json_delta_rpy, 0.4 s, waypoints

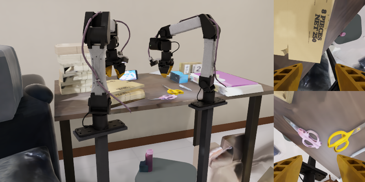R 235 -198 133, -1 -1 -100, 63 -78 0, 63. L 235 131 167, 5 -13 -99, -91 -42 1, 58. Camera -859 632 433, 83 -48 -28, -50 -86 -1

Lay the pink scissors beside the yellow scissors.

{"right": {"position": {"x": -21.8, "y": 33.1, "z": -19.8}, "rotation": {"roll": 0.0, "pitch": 0.0, "yaw": 20.8}, "grip": 0.68}, "left": {"position": {"x": 0.8, "y": 2.2, "z": 7.2}, "rotation": {"roll": -0.9, "pitch": -1.2, "yaw": 0.1}}}
